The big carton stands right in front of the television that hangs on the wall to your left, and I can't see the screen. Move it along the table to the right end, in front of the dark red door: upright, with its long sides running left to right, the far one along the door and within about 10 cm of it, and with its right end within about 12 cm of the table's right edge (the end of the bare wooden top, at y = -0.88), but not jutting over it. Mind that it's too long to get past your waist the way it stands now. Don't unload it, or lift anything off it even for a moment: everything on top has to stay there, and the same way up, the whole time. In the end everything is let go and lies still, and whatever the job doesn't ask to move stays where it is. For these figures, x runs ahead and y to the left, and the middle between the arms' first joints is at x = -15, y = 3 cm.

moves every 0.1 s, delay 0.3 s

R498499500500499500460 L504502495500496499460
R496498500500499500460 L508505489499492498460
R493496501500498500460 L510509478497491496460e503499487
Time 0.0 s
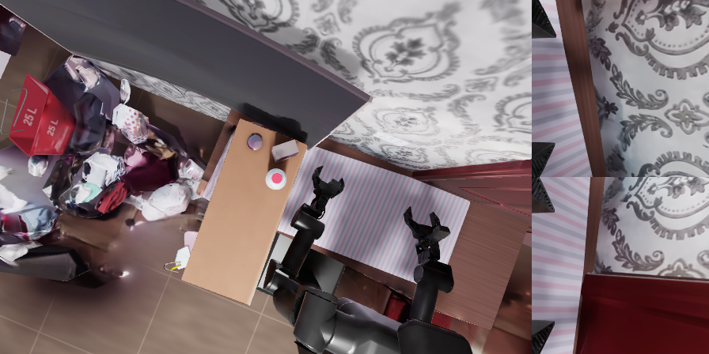C588 R684821230520559578597498477103e643753103 L582823272542560568584502447103e518754156

R490496501500498500460e518496493 L508510472497492496460e495497485
R488495501500498500460e522495492 L502512465497494497460
R487494501500497499460 L500513460496493495460
R483492503500497500460 L497515453494493494460
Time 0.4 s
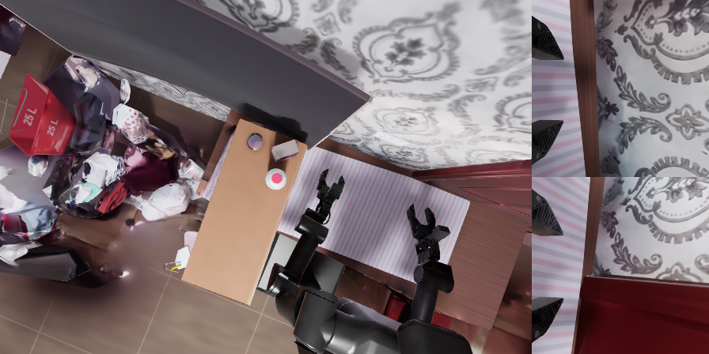C588 R683820230519559578598498478066e643753103 L584824269537559572590498455066e520754153

R482494502500497501471 L494515450494493494470e483489474
R481493503500497501485e510497497 L489515447494493494484e475487475
R480493503500497500500e512497497 L487516443494495495500
R478491504501496499500 L484515440493495495500
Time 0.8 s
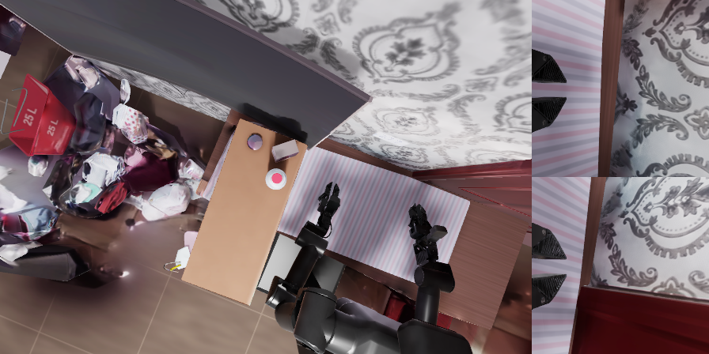C588 R677817231516559579598498481008e649751100 L583829253533561572594489466008e519751141

R476490505501496500500 L483514438492494494500e478479471
R476491503500497501500 L480512436492494493500e473477475
R476491504501497501500 L477512434492496495500
R474491504501497500500e506499500 L475512432492496495500
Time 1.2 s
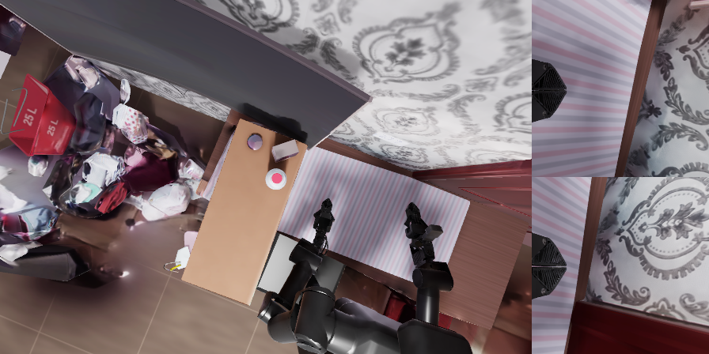C588 R669814232512559580599499486000e651751099 L577833232532563571595478477000e512745130

R474492503501497500500e508498500 L474510432492495494500
R473490504501496500500 L471509431491494495500e476472482
R473489505501496500500 L470507432491494496500e474472487
R472489505502496501500 L471506432492496496500
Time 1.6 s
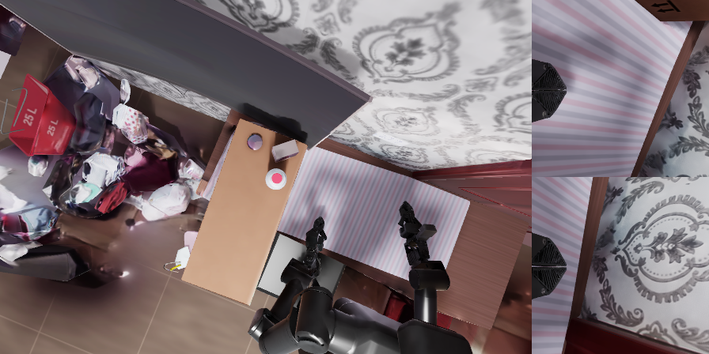C588 R661811234510558581599500488000e651751099 L569836212533566568594469485000e504737121

R472489505502497501500 L471505432492494495500
R472490504501497500500 L468504433492493496500
R471490504501496500500e504500504 L468502434492492497500e489476489
R471489504502496500500e507500504 L465501437492492498500e488479493
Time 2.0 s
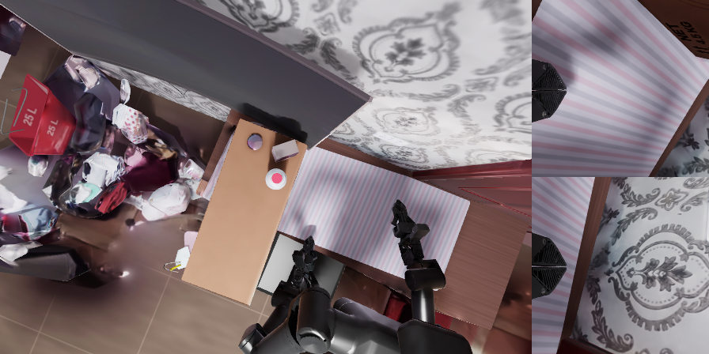C588 R650807236505557582600500494000e651751099 L556838185533570563591459498000e497724113

R472489504502496500500 L467500439493494497500
R470489503502495501500 L463499446494493498500
R471490503502496500500 L460499449494493499500
R472490503502496500500 L455498458495493499500e490485499
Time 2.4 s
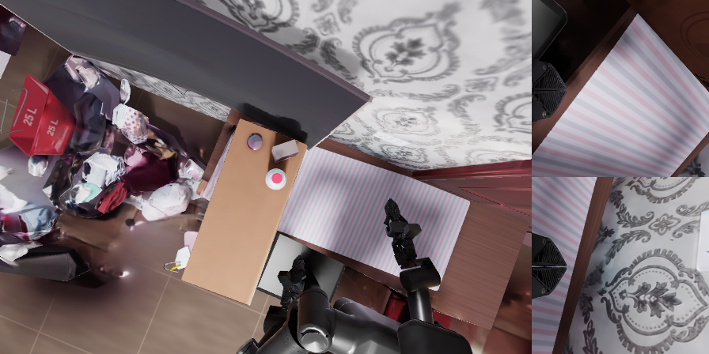C588 R639803237501555583600500499000e651751100 L542838161529574560588455513000e494715108

R470490503502496501500 L452497463495493500500e487487503
R471490503502496500500e503500506 L452497470496495499500
R470490502502495500500e505500507 L449497474496494499500
R471489502503495500500 L442497481497494500500
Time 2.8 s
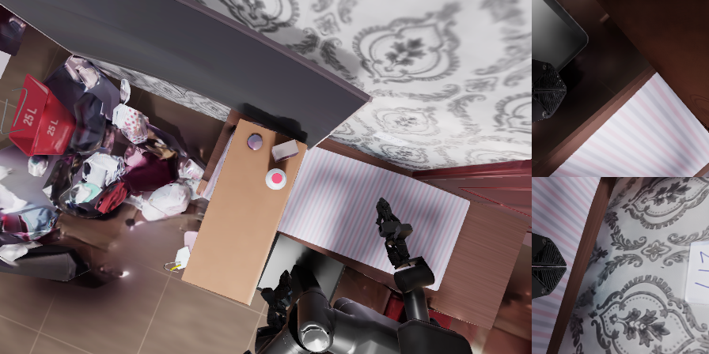C588 R628800238496553584600500505000e650752102 L525837144524578558585454526000e492708105

R472490501503496500500 L442496485497494499500
R471491500503495500500 L439495490497494499500
R472490501503495500500 L437494495497495499500
R472490501503495500500 L436493500498495499500
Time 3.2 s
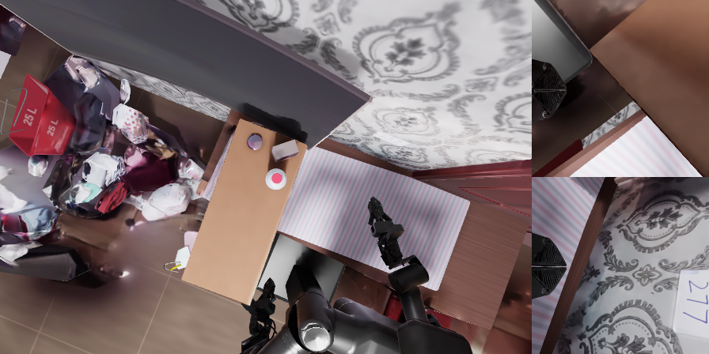C588 R618797239491551585599500510000e650752104 L507836136522580557581453535000e488704106

R471490500503495501500e504500508 L435491504498495499500
R472491499503495501500e505500509 L436490508498495499500
R475493499503495499500 L436488511499495498500
R475494499503495499500 L439487514499494498500
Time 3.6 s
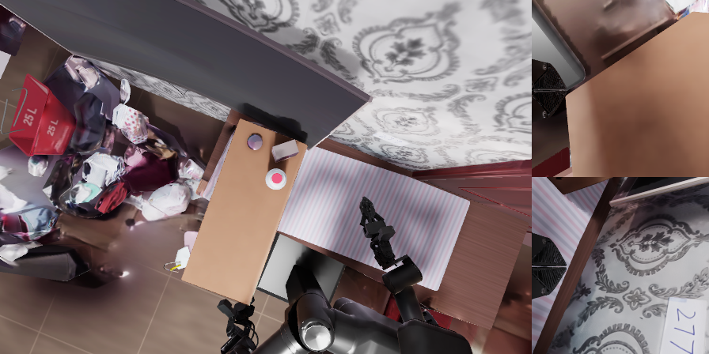C588 R607794239486548586599499516000e649752105 L483834134519581555576452544000e481700110

R474493499503495500500 L440486516499494498500
R475494498503495501500 L443484519499495498500
R475494497503495501500 L444484521499495498500
R476495497502495500500e504500509 L448483524500494498500
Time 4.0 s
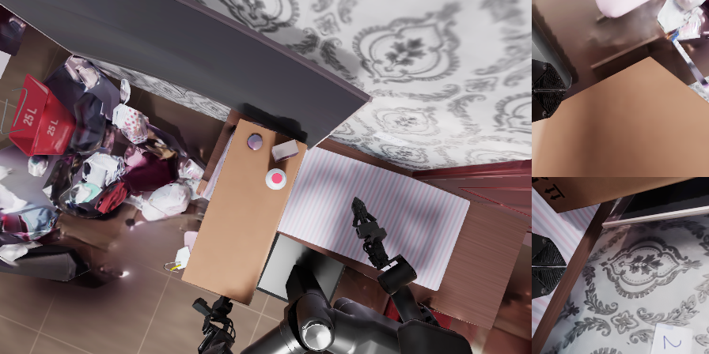C588 R595790239479544587597498524000e650753108 L456829139516582555568450554000e473697118

R476494497503495500500e505500511 L450482525500494498500e489500519
R479493498504495499500 L457482528500494496500
R479496496503495500500 L459481531500494496500
R479496496503495500500 L467482534500495496500
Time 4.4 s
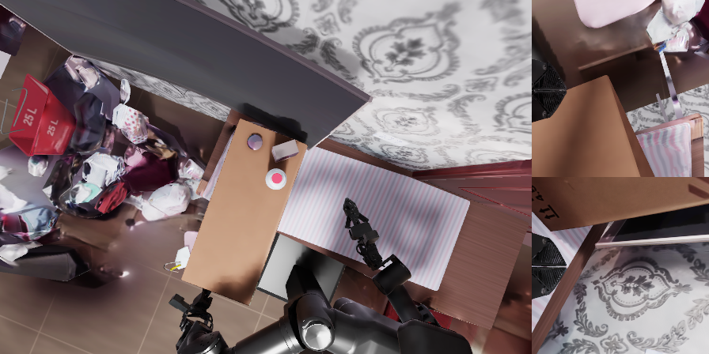C588 R585787238473540587595498530000e649753110 L435823147515582556560448560000e468696127

R480496496503495500500 L471482535500495496500
R481496496503495500500 L479483535500495495500
R482496497503495500500 L484484536501495494500
R483496497502496501500e504500510 L491486535501496493500
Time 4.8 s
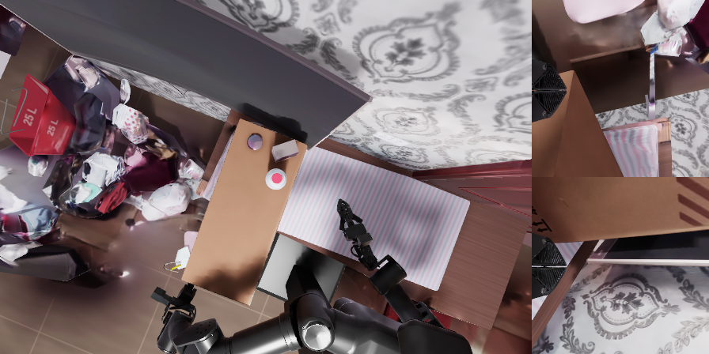C588 R577785237468536587593496536000e650753112 L421815159515581556551445566000e464696136

R484496497502496501500e505499510 L495488536501496493500
R486497497503496499500 L502490536502496493500
R488499496503496499500 L507491534502497492500
R488499496502496500500 L510494529501498492500
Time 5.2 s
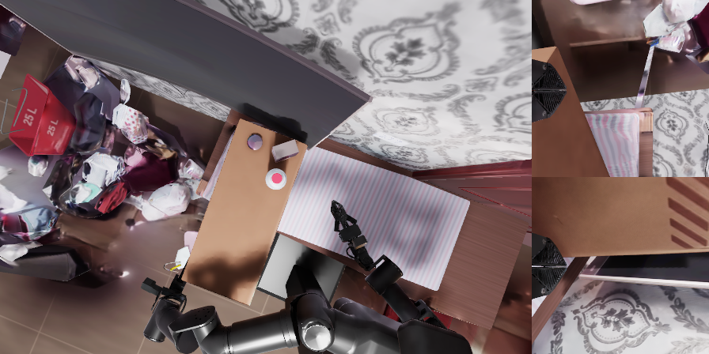C588 R570783236462533586591496542000e650753114 L416810172518580557540441570000e461697145

R490499497502497500500 L511496529501499493500
R493499498 L512499523501499494500
R493499498501498500500 L511501519500499495500
R496499500e505499506 L506501511
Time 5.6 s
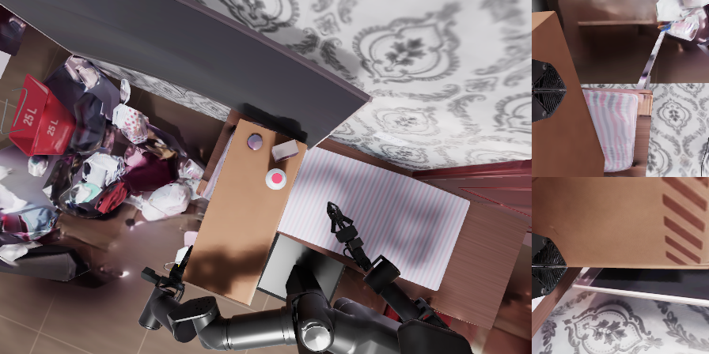C588 R566783235458530586589494546000e651753116 L420806184525576560529436571000e460698151

Re505499506 L502500505
hold
hold
hold
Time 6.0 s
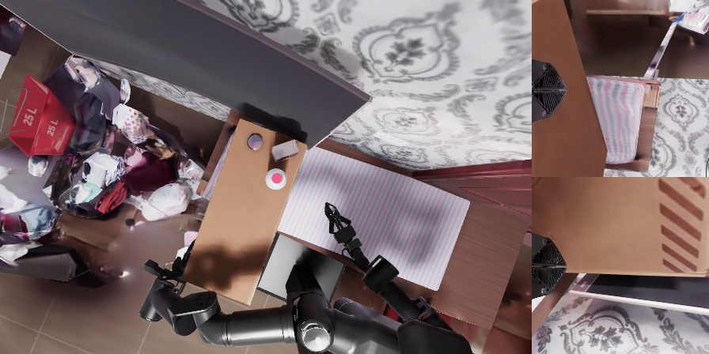C588 R564782234456529585588493548000e651753117 L423806190528575560525434571000e460699154

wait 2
R498500499500499501500 L506499498500501498500
R496499498 L513498495500502496500
R494500496501497500500 L514499494500502496500
R492499496502496501500 L513499495500502497500
R490500495502496501500 L511499496
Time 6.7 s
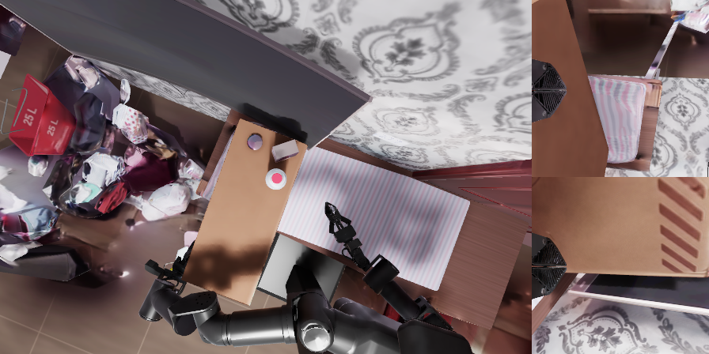C588 R564782234456529585588493548000e652753117 L424806190529575560524434571000e460699154

R489500494502496501500 L509499496499502499500
R487499493502496501500 L507500492
R486498493502495501500e503499507 L507501491498502499500
R484498492503495502500e503499508 L507501491
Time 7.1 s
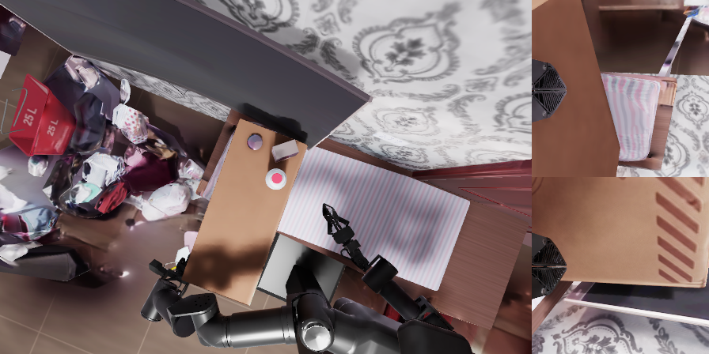C588 R560782232451526583585493552000e652753118 L430806188534573559524433570000e459696153

R484498492503495502500 L506501491498501500500
R483501490502495502500 L507500490499501499500
R481498490503494502500 L509499489499502499500
R479498490503495502500 L511500488
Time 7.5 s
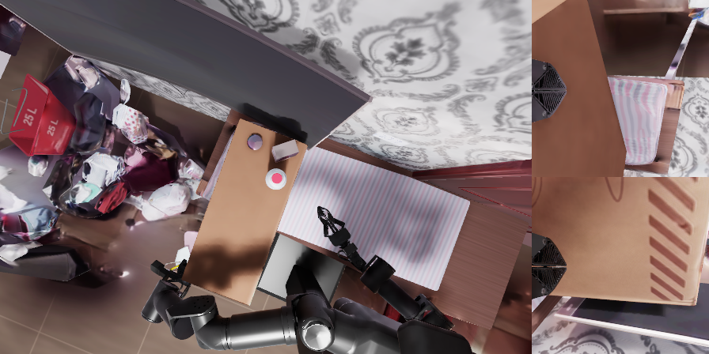C588 R554781230445522581582493557000e653753120 L432806186536574557525434571000e459694152

R478498490503495503500 L514499486499501498500
R475498489502495503500 L516499485500501497500
R476500489502495503500 L518499484501501496500
R475497490502496504500 L519498484501501496500
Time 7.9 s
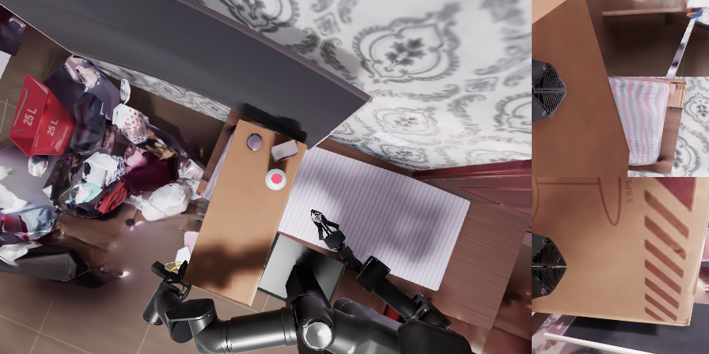C588 R548780227440518578578493562000e651753121 L433806185535574557527434570000e459692151

R476499491502497503500 L521498484501500496500
R477498491502497504500 L523497483502500496500
R479499492502497504500e489500509 L524497483503501496500
R483501494502497504500e490500510 L525496484503501496500
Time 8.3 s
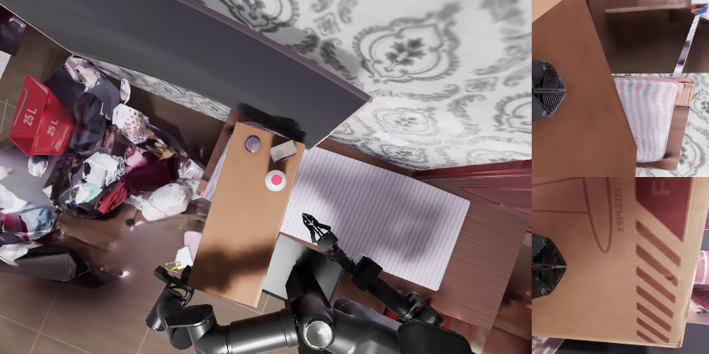C588 R539780223435512575575495566000e647753122 L436805181537573558527432568000e459690148

R486500496502497504500 L524496485503500496500
R491501497502498505500 L525496485503500495500e507498480
R494500498502499505500 L525496487504500495500e508499480
R496501499501500504500 L526496489505499496500
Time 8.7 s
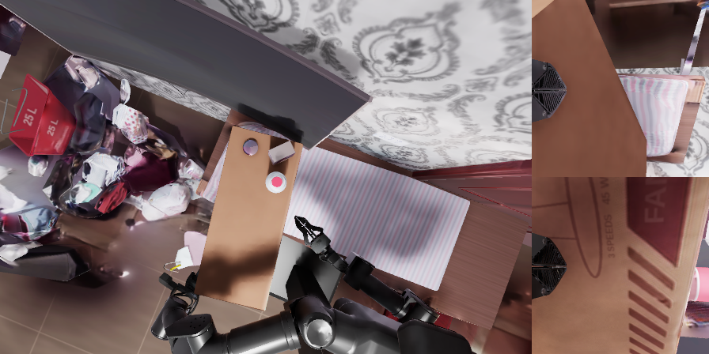C588 R531779220431505573572496569000e642754125 L441804175538570561527429565000e460687142

R496500500501500505500 L528496490505499496500
R499497500501499505500 L529495490505499495500
R502495500501499504500e501499507 L528495490505499495500
R501491502501499503500e503499508 L528495491505499496500
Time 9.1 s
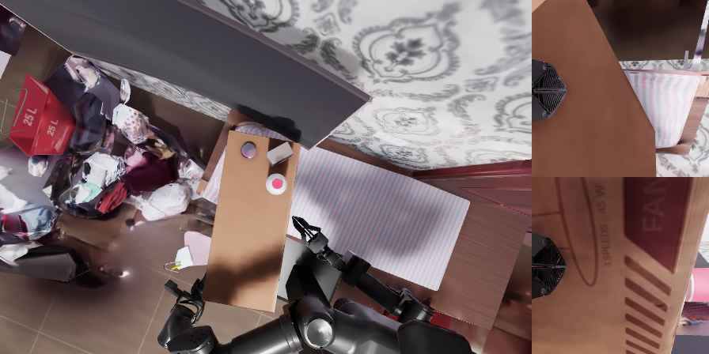C588 R528778220430497572572500570000e638754127 L448802169539565565525425561000e462686134

R498490502502499502500 L529495491505499496500
R497490503 L530495491505499495500
R496489504501498501500 L530495491505499495500
R495488506 L531495491505499495500
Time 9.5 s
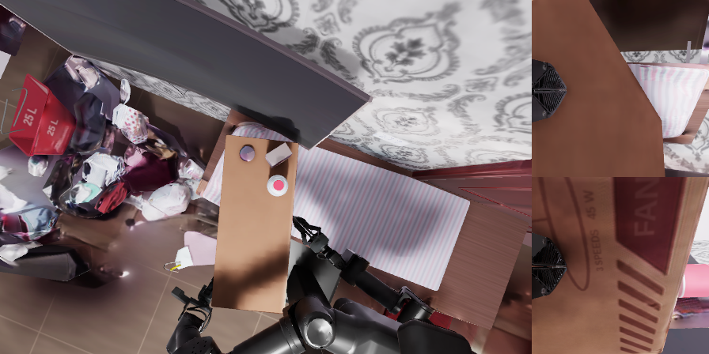C588 R529776220430493571571502570000e637753129 L455801165539561569523421557000e465685128

R495487506 L532495491505499495500
R494486505502498500500 L532495491504499495500
R492485505502498499500 L532494492504499495500
R492484505502498499500 L533494493504499495500
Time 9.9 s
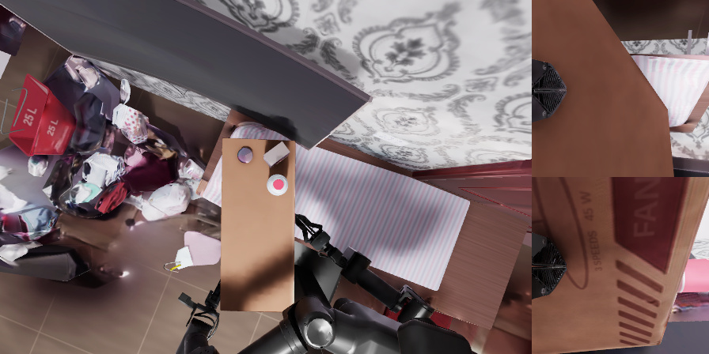C588 R530776222430493571571502570000e638753130 L461800162538556573521417552000e468685123

R491483503501497499500e506497512 L532494494505498495500e515502482
R490482503501497499500e507497513 L533494495505498494500e515503483
R489481502502496499500 L532494496505498494500
R489481501502496500500 L533494498505499494500
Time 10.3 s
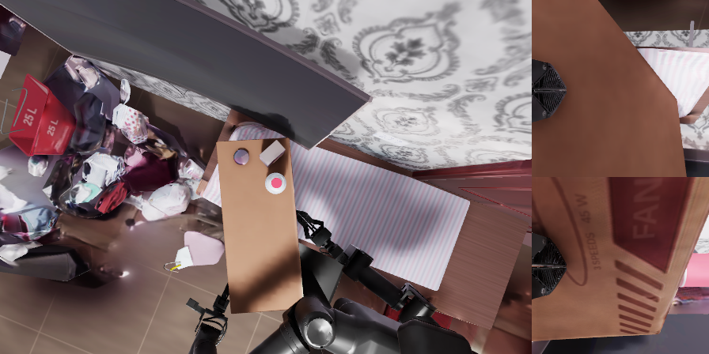C588 R531776227430497572572500570000e639753132 L470798159537551577518414548000e472684117

R488481500502496499500 L534494498505499494500
R487481501502495499500 L535493499505499493500
R487480501501495500500 L535493500505499492500
R486479501501495500500 L535493502506500492500
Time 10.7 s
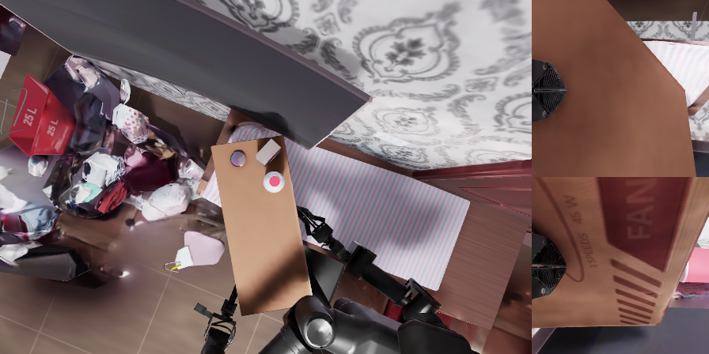C588 R532774231430501571571497570000e642752136 L477797156536546581514411544000e477684111

R486478500502495500500 L535493503506500493500
R485477500502494500500 L535492504506500492500
R485477500501494500500e503494516 L535492505506500491500
R485477500501494500500e503494516 L534492506506500491500
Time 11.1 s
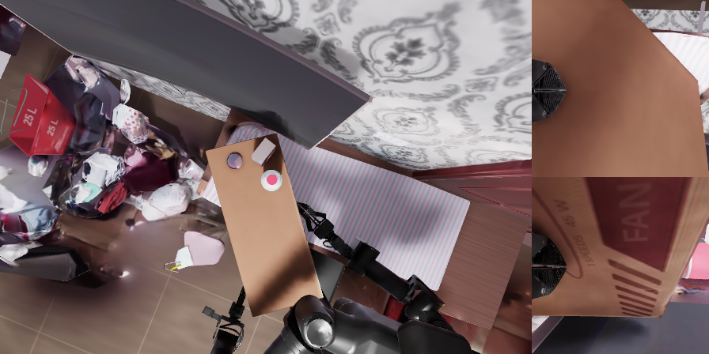C588 R532774235429505570570494571000e644750139 L485795155536540584508409540000e480685108

R484477499502494499500 L534492507506500492500e501506500
R482477497502494500500 L534491507506500491500e499507502
R481477498501494500500 L535491508506501490500
R481476499501494500500 L534491509507502491500
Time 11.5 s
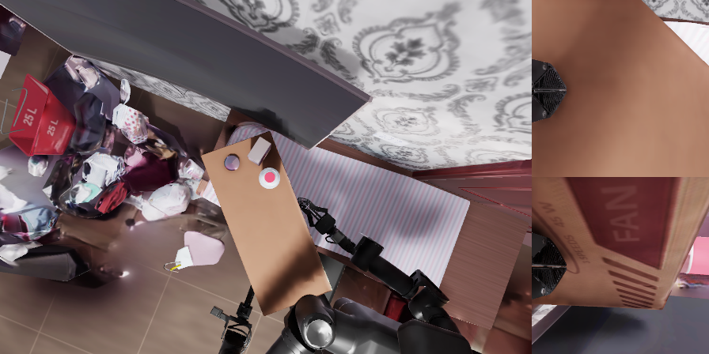C588 R533772239428509569569492572000e646749144 L492794155537535586503407536000e482687106

R481475500501495501500 L532490511507501491500
R481475500501495502500 L532490511507501491500
R480475500501495502500 L531490512507501492500e499511503
R487477503500496502500 L531490511507501492500e498511504
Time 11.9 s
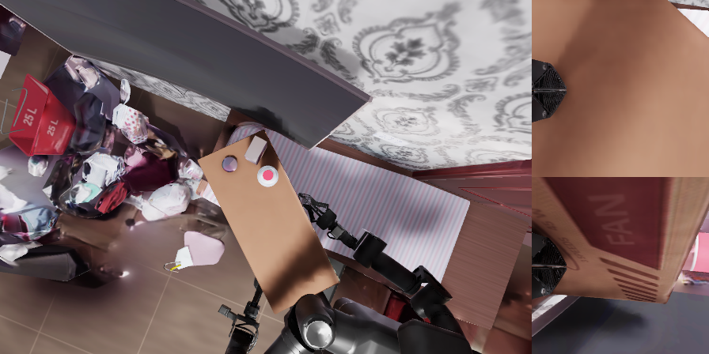C588 R534771244428515568567488573000e647747148 L502792156538527588495405531000e483689106

R494480504500498501500e504492513 L532490509507502491500
R505486506500499500500e510493510 L530491507506501492500
R514495507499500499500 L527492506505501493500
R516502506 L522493505505501494500
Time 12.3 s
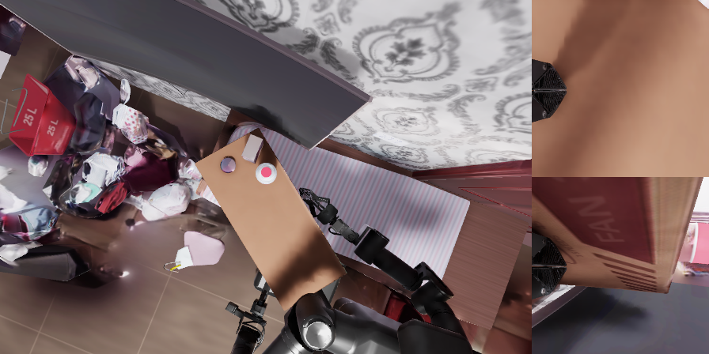C588 R535769250429518568567488573000e647745152 L509791158539519590489404525000e483692106

R522501508499501499500 L522493507505500494500
R529499509499501499500 L524493508506499494500e501512503
R534497510499502499500 L527493509506500494500e500513504
R536498509498502499500 L528492510506501494500
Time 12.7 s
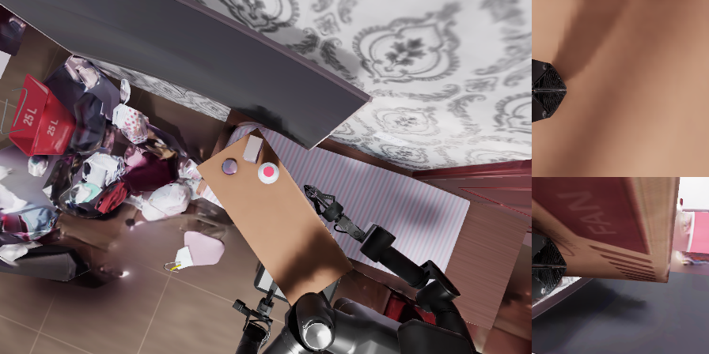C588 R540768252429520568567488573000e652743153 L516789159541512590483404521000e485695106

R535497507 L526492511506500495500
R534497507499502500500 L524492511506499495500
R521497505 L518493510505499496500
R516497504 L514494509504499497500e498509505
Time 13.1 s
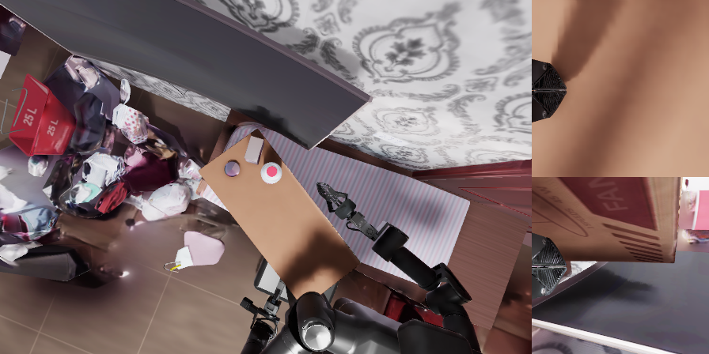C588 R553768255431522569568490572000e660741152 L524788160540506591478404516000e485699106

R517498503499501500500 L513495508504499497500e496509506
R519499505 L514495508504500496500
R514498503 L512495508504500497500
R511498503499501500500 L508496507503500498500
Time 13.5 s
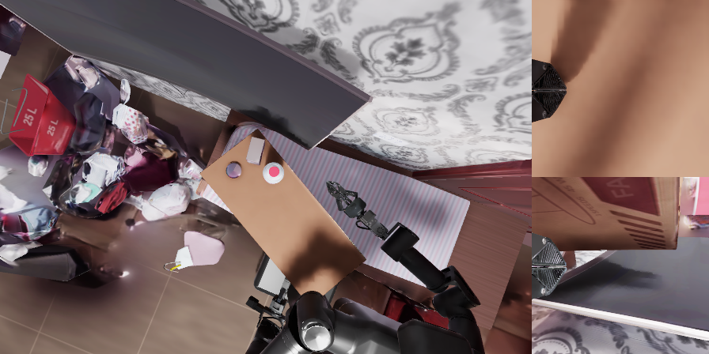C588 R563768256432523570570491571000e665740150 L529787162538501592475404512000e487701106

R510498503 L507496507503500498500
R508497502 L507496506503500498500
R506498502 L506496506503500498500e496506506
R505497501 L505497506e495506507
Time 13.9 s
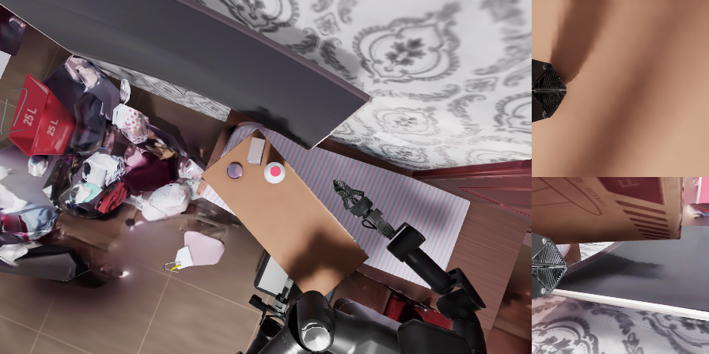C588 R568769257433525570571491570000e668739148 L531787163538499592473404510000e487703106

R506498501500501501500 L505497506
R507499502 L505497506
R503498501e504497502 L504497506
R501498500e504497503 L504497505
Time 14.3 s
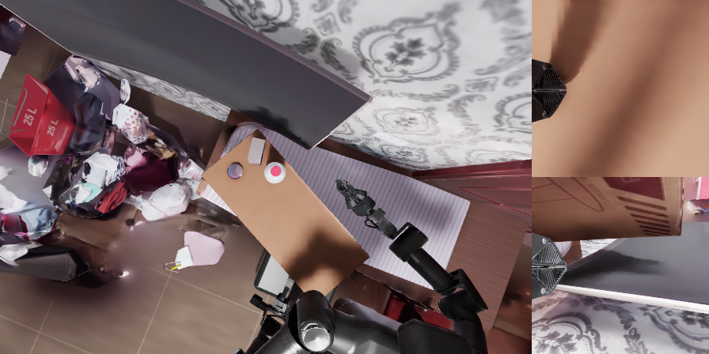C588 R571769258434525571571491570000e670739148 L532786163538498593472404509000e486705108

L504497505
L504497506
L504497506
L504497505
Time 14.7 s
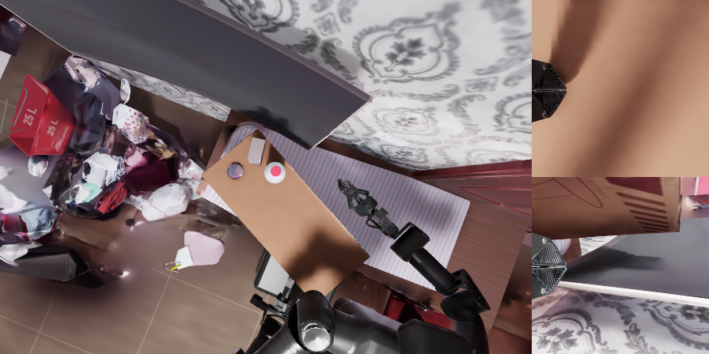C588 R573768258434524571572492569000e671738148 L532786163538497592472404509000e486705108

L504497505
L504497506
R504500499499501500500 L504498502
R508501499 L503498499503500498500
R513502499499502500500 L506496500504500497500
R516502500498503500500 L509495502504500497500
R518503499498504500500 L511496503504501497500
R521503499498505500500 L513495503504501498500
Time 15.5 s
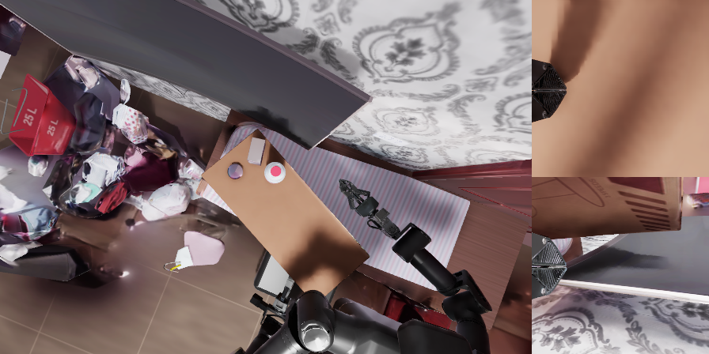C588 R574768258435525572573492568000e673737147 L532786163538495592471405507000e486706108

R524505498497506500500 L515495505504501498500
R525504498497506500500 L516495505504501497500e501509504
R526504498498506500500 L518494507505501497500e501511505
R528505498498506500500 L518494508505502497500
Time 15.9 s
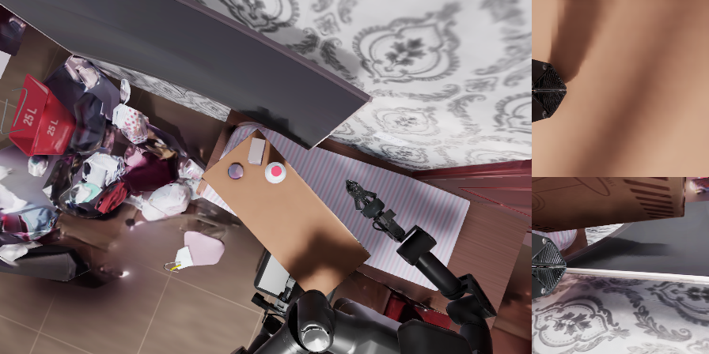C588 R582769257440527575577494564000e676737144 L533786163538492592470405504000e488708108

R529506498497506501500 L519494509506503497500
R529506499497507501500 L520493510506504497500
R529506499497507501500e506502483 L522493512507504496500
R529506497497507501500e505502482 L523492513507505496500
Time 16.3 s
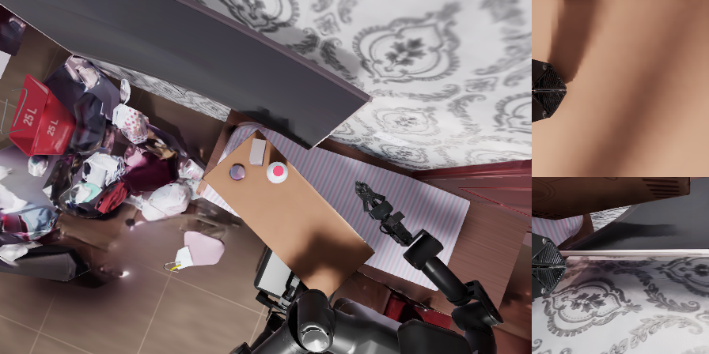C588 R593771256446530579582497557000e680736138 L538785164539487591469405500000e488711109

R530507497497508501500 L523492514507505495500
R530508498498508500500 L522492514507505495500
R529509498498508500500 L522492515508506495500
R529509497497508501500 L521493515508507495500
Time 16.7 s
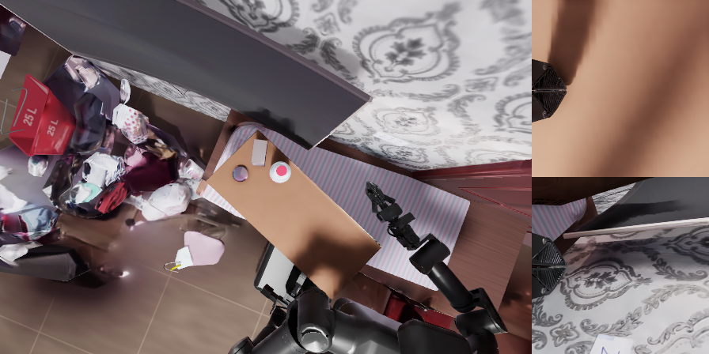C588 R605773255454532583587500549000e683736132 L546784167544480588465406496000e489715111

R529508497497508501500 L521493516508507496500
R529508498498509501500 L520493516508506496500
R528509498498509501500 L519493516507506495500
R527511496498508501500 L518493516507506495500
